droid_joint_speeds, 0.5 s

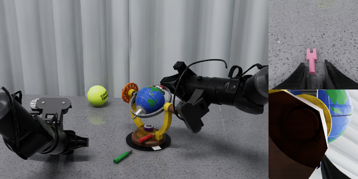R joints 13 105 -67 -63 -46 -70, 469 -68 143, 66 75 -12, -33 43 84, 13. L joints -37 95 -36 -68 -39 39, 378 182 10, 85 8 -51, 9 -100 0, 24. Camera -311 -83 391, 94 12 -32, 13 -99 0

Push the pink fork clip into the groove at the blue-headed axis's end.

[0.00, 0.00, 0.00, 0.00, 0.00, 0.00, 0.91, 0.03, 0.04, -0.03, 0.05, 0.01, -0.03, 0.76]
